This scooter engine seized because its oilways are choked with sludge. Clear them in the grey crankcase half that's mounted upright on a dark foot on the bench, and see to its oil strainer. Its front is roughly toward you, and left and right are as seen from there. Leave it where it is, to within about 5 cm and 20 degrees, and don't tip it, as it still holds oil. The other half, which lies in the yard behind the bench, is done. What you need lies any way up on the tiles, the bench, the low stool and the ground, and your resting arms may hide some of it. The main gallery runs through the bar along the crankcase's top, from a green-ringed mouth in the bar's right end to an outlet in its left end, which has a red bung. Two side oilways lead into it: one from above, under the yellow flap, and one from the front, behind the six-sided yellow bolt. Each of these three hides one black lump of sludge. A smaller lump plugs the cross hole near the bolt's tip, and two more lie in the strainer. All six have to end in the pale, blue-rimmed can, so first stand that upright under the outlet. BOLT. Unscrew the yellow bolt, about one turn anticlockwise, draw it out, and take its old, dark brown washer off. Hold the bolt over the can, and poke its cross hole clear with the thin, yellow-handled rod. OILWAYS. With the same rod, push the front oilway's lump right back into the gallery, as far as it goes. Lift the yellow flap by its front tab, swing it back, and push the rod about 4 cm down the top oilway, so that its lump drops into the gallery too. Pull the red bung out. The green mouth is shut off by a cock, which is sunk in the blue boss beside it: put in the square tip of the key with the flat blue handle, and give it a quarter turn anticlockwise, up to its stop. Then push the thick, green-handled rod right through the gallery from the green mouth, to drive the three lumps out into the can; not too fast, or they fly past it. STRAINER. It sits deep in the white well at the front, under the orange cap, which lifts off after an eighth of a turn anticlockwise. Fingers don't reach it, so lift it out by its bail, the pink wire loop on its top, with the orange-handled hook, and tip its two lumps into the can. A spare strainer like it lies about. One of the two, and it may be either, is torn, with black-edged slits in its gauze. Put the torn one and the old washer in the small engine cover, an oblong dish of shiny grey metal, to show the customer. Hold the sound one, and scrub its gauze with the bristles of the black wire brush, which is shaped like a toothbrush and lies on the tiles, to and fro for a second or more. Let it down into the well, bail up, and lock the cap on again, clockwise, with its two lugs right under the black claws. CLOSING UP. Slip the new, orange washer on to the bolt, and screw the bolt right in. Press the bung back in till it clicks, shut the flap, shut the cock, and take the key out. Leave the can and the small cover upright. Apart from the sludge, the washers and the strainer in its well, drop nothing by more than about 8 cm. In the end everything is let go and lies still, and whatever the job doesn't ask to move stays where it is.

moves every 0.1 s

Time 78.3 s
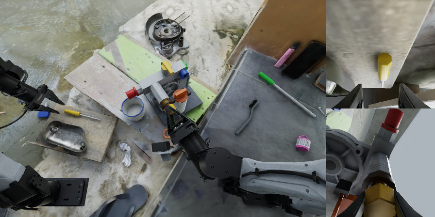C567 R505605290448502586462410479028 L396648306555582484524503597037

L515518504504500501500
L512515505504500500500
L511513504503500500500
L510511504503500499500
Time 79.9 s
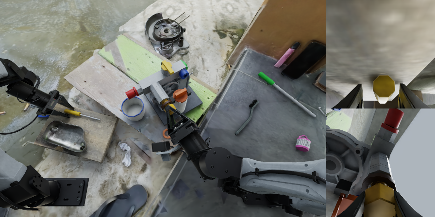C567 R505605290448502586462410479028 L402656305555582485525501597037

L504502501
L501501502
hold
hold
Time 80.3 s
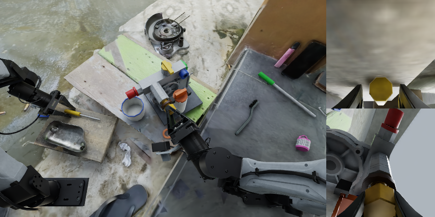C567 R505605290448502586462410479028 L402657306555582486525500597037

hold
L500500500500500500463
L500500500500500500463
L499500499500501500486
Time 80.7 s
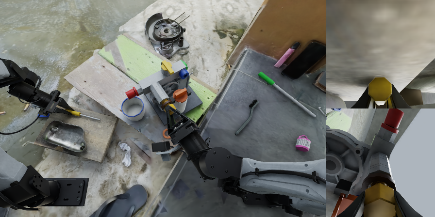C567 R505605290448502586462410479028 L403657306556582486524500597015

L500500499499501500486
L500500499499501500486
hold
hold
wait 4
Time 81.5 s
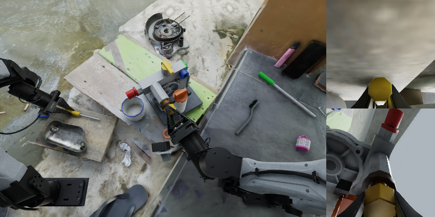C567 R505605290448502586462410479028 L403657306556582485525501597015

hold
R505500494500501500490 L500492498
R509500490500502500490 L501485496498500500490
R513501481 L498467500503500501490
R517501475499501501490 L495451506508500503490
R505505471495494503490 L487435520523501509490
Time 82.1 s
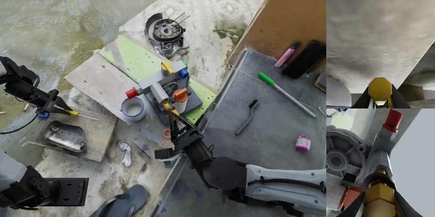C567 R507606284448502585462410479028 L403650305555582485526500597015

R493510470490489505490 L481427530534501514490
R469514474484483509490 L478428533542501517490
R452518476480479511490 L477435532544501518490
R435516486481480511490 L477442528542501518490
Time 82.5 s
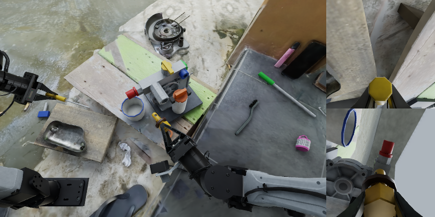C567 R498609277435508576473405487028 L399629313541590516530470590015

R426516493482481510490 L476445527541501517490
R424516498483482509490 L480454523534501514490
R426516499483482509490 L483463519527500511490
R428518498483482509490 L488475517519500507490
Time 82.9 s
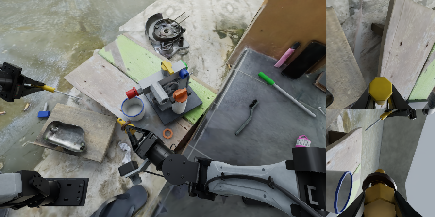C567 R473613276422512562484401499028 L395618316531587538536452580015

R429521496483481509490 L491483513514500504490
R430524494482481509490 L493486511511500503490
R430525494481481508490 L493486510510500503490
R431527494481481507490 L494486509510500502490
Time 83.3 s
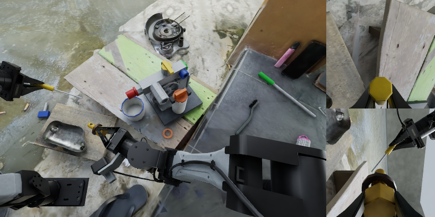C567 R449620276412513545492401513028 L394618317530587540537451579015

R431529494480481506490 L494486509510500502490
R437539495478484500490 L495487508509500502490
R441548496476486493490 L497490506507500502490
R466554495476492478490 L498494505504500501490
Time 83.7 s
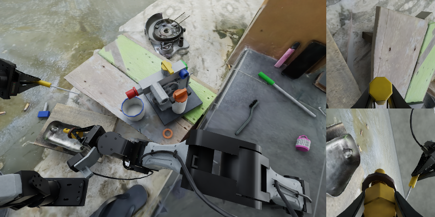C567 R427629275406518528491405531028 L393615318528584546538446575015

R488557495476498466490 L499499502
R506551494478501459490
R511543495480502457490
R511531495483502460490
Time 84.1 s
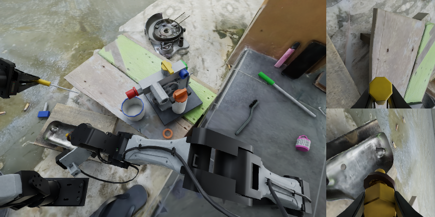C567 R422635275416550522464419547028 L393614319528583548538445574015

R511526495485502462490
R510528496486503468490
R510530496486505474490
R511530496474518486490
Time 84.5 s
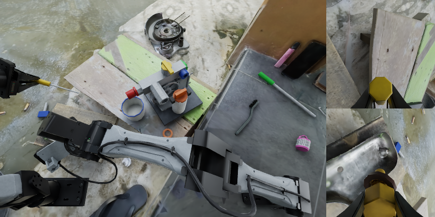C567 R418633276428567519453433557028 L393614319528583548538445574015

R510524496462531497490
R510520496452544504490
R506513497446552509490
R503509498443557512490
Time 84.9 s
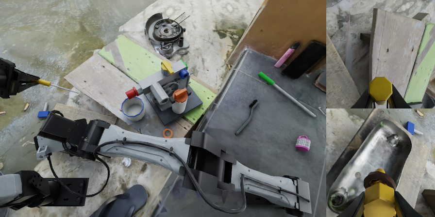C567 R420636276433572518486464592028 L393614319528583548538445574015

R502508498441560514490
R501508499440561514490
R501508499440562514490
R501508499440561514490
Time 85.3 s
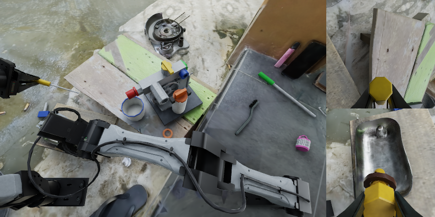C567 R420636276433573517544519588028 L393614319528583548538445574015

R501508499440562515490
R501508499440562515490
R501509499440562514490
R501508500441562514490
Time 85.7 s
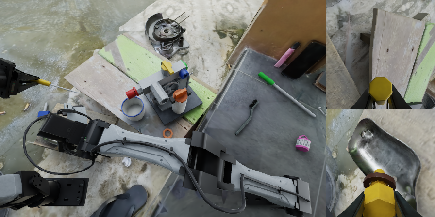C567 R420636275433573516574563525028 L393614319528583548538445574015

R501508500441562514490
R501508500457545510490
R501508500474527506490
R501508500487514502490
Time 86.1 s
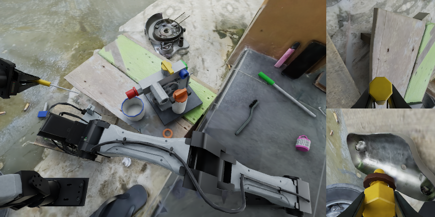C567 R420636275433573516566568469028 L393614319528583547538445575015

R501508500494506500490
R501508500497503499490
R501508500
R501508500
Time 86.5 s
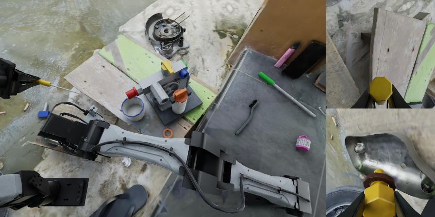C567 R420637275433573516564567461028 L393614319528583547538445575015

R501506500
R501502500
hold
R500498501
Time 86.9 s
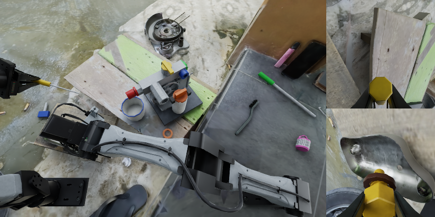C567 R420638275434574516564566461028 L393614319528583547538445575015

hold
hold
hold
hold
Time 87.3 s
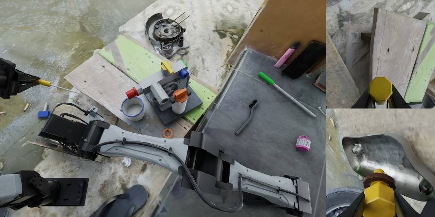C567 R420638275434573516564566461028 L393614319528583547538445575015

hold
R500501500517482496490
R500501500534464491490
R501501500548450488490
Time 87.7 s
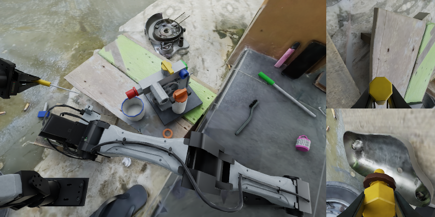C567 R420638275434573516570568478028 L393614319528583547538445575015

R500501500555442486490
R500501500558439485490
R499498500560437485490
R500498501561436485490
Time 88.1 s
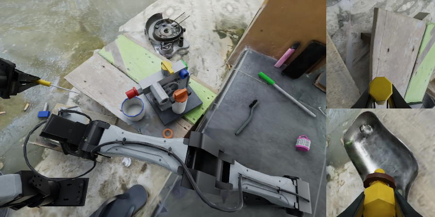C567 R421638275434574516565545561028 L393614319528583547537445575015

R500498501561435485490
R500498501561435485490
R499498501561435485490
R499498500561435485490
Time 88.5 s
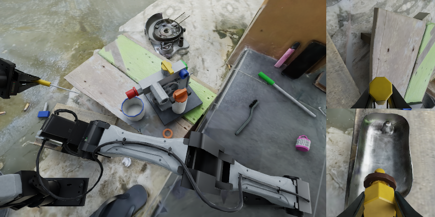C567 R421639275435574516513490599028 L393614319528583547537445575015

R499498500561435485490
R499498500561435485490
R499498500561435485490
R499498500561436485490
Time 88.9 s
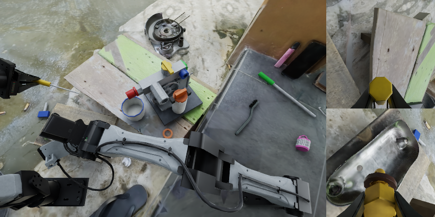C567 R421639275435574516458446573028 L393614319528583547537445575015

R499498500561436485490
R499498500544453489490
R499498500527471494490
R499498499513486497490
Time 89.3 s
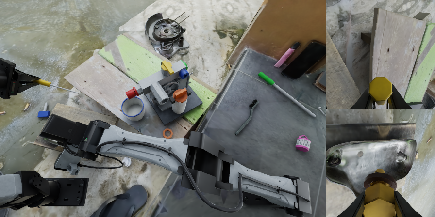C567 R421639275435574517427433512028 L393614319528584547537445575015

R499498499506493499490
R499498499502497500490
R499498499
R499498499
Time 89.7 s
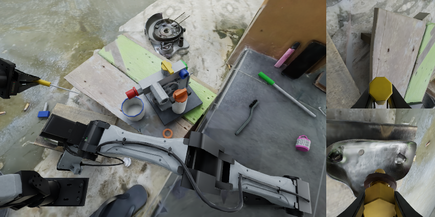C567 R421639275435574517426433504028 L393614319528584547537445575015

R499498499
R499498500
hold
hold
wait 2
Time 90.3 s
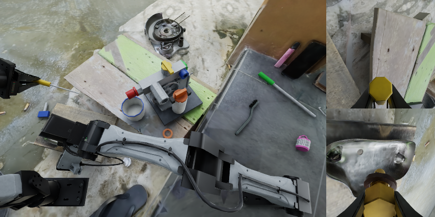C567 R421638275434574517426433504028 L393614319528584547537445575015

hold
hold
hold
R500500500486515504490 L501503491498503503490
R500500500472529508490 L502507481496506506490
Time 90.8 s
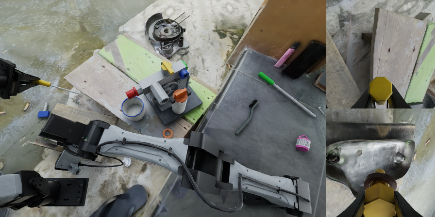C567 R420638275434573517428432513028 L393615318528584546538446575015

R500500500461541511490 L507512461493512510490
R500500499455547512490 L510513446492516514490
R500500499452550513490 L511508444495515512490
R500501499451552513490 L510505449498512510490
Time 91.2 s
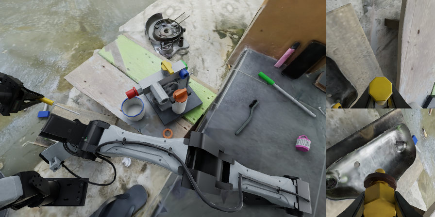C567 R420638275434573517453442567028 L396620303525590536551457574015

R500501499450553513490 L506505462500508506490
R500501500449553514490 L504504471501505504490
R500500500449554514490 L502501484501504503490
R500500500449554514490 L501498493502503502490
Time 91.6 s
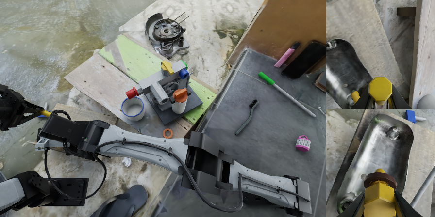C567 R420638276434573517503480598028 L398623294524591534555459573015

R500500499463539510490 L501496498502503502490
R500501500477524506490 L501497499502502502490
R500501499489512503490 L501497499
R500501500495505502490 L501496499
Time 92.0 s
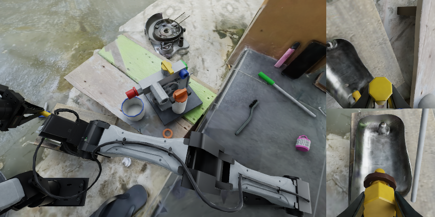C567 R420638276434573517530504595028 L398622294523591534556459572015

R500500500497502501490 L501496500
L501498500
hold
hold
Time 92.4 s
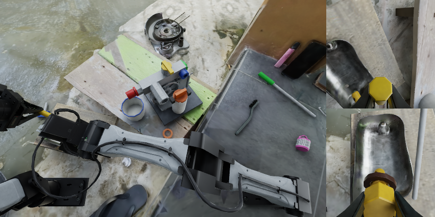C567 R420638275434573516531507595028 L398622294523591535557459571015

hold
hold
L499500497
L499501494
L498501490
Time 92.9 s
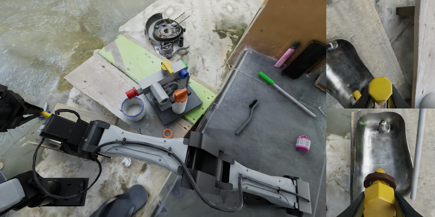C567 R421639275435574516531507595028 L398622293523591535557459571015

R500498501 L497501488
R500498501 L497501488
R500498501 L498501490
R499495501 L500500493
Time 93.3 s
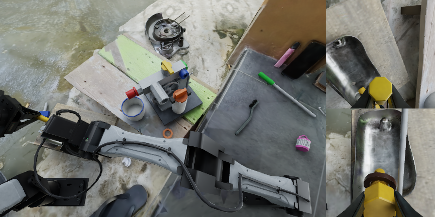C567 R421640275435574515530508595028 L396622290521591535557459571015

R499494501 L501500496
R500495502 L502501498
R500495502 L501502498
R500495502 L500504498
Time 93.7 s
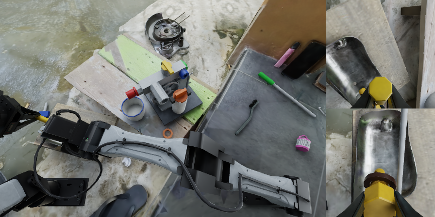C567 R420639275434574515530508595028 L396622290521591535558459571015

R500495502 L499505498
R500496502 L497507499
R500496502 L496507501
R500496501 L495508502
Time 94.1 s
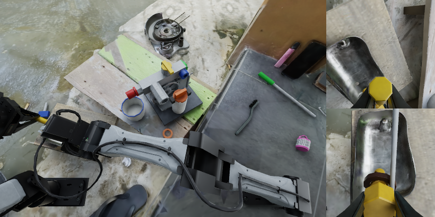C567 R421639275434574515530507595028 L395624289522591534557460571015

R500496501 L494508503
R499496500 L493508504
R499496500 L494507504
R499496500 L495507503
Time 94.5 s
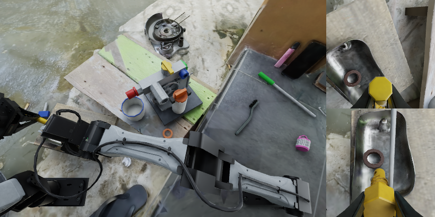C567 R421639275434574516530507595028 L394625289522591534557459571015

R499496500 L495506503
R499496500 L496505503
R499496500 L497504502
R499496500 L498503502
